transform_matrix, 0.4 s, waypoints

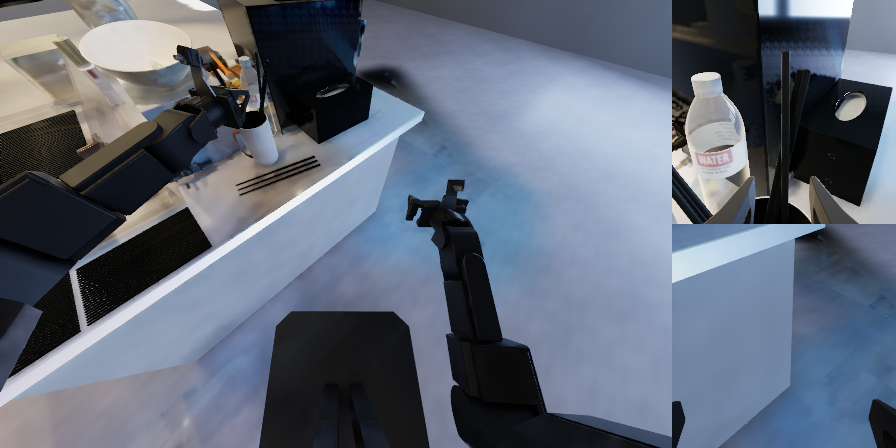R 552 -237 15, 94 0 -35, -1 -100 -1, 99. L 722 262 211, 93 -35 -8, -35 -94 1, 29. Base. Camera 217 27 451, 50 0 -87, 0 -100 0
right matrix: 0.351 -0.008 0.936 0.552 -0.013 -1.000 -0.004 -0.237 0.936 -0.011 -0.351 0.015; gripper: 0.099
left matrix: 0.079 -0.354 0.932 0.722 -0.023 -0.935 -0.354 0.262 0.997 0.006 -0.082 0.211; gripper: 0.029
base: 0.000 0.000 0.000

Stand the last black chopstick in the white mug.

right matrix: 0.350 -0.008 0.937 0.552 -0.013 -1.000 -0.004 -0.237 0.937 -0.011 -0.350 0.015
left matrix: 0.078 -0.361 0.929 0.691 -0.024 -0.933 -0.360 0.266 0.997 0.006 -0.082 0.216; gripper: 0.030
